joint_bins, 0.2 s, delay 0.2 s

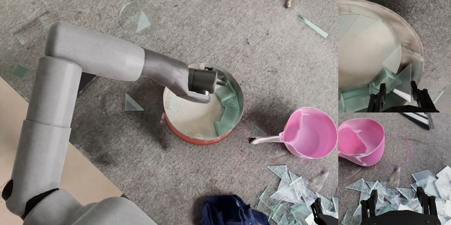R joints -6 17 23 -116 -8 54 48, 467 -320 146, 79 24 -57, 29 -96 0, 72. L joints -106 30 129 -88 88 -53 -12, 542 184 109, 41 11 -90, 75 52 41, 46. Camera 153 4 1080, 22 20 -95, 67 -74 0

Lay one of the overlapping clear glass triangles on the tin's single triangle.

128 128 128 128 128 128 128 255 125 121 135 129 141 132 140 118
